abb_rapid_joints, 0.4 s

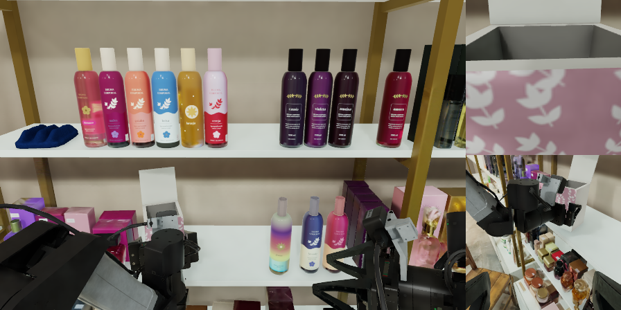R joints -16 51 47 -32 -73 -34, 241 -150 197, 49 85 -18, 87 -50 -2, 73. L joints -23 111 54 54 -38 -3, 504 150 84, 96 27 -5, 27 -96 1, 97. Camera -124 -7 498, 95 -1 -32, -1 -100 0
T_ROB_R: MoveAbsJ [-16.0,51.3,46.5,-31.6,-73.0,-34.3], vmax, fine, tool0;
T_ROB_R: g_MoveTo 73.4;
T_ROB_L: MoveAbsJ [-23.0,111.3,53.7,53.7,-38.5,-2.9], vmax, fine, tool0;
T_ROB_L: g_MoveTo 97.2;

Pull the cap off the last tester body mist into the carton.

T_ROB_R: g_MoveTo 73.9;
T_ROB_L: MoveAbsJ [-28.8,100.9,44.5,51.0,-44.3,-3.6], vmax, fine, tool0;
T_ROB_L: g_MoveTo 98.2;
